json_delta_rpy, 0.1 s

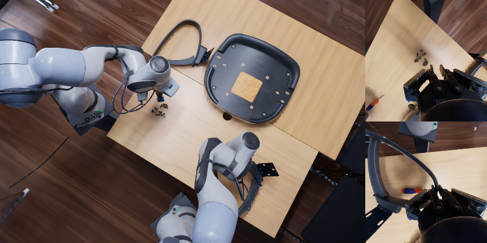R 307 -257 130, -29 -3 -96, -25 97 5, 19. L 299 179 125, -11 3 -99, 51 86 -3, 28. Camera 180 -145 1347, 10 11 -99, 77 -64 0

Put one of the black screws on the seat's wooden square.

{"right": {"position": {"x": -0.3, "y": -0.1, "z": 0.3}, "rotation": {"roll": 0.2, "pitch": 0.0, "yaw": 0.2}, "grip": 0.00}, "left": {"position": {"x": -14.6, "y": -7.8, "z": -0.1}, "rotation": {"roll": -0.2, "pitch": -0.5, "yaw": 0.0}}}
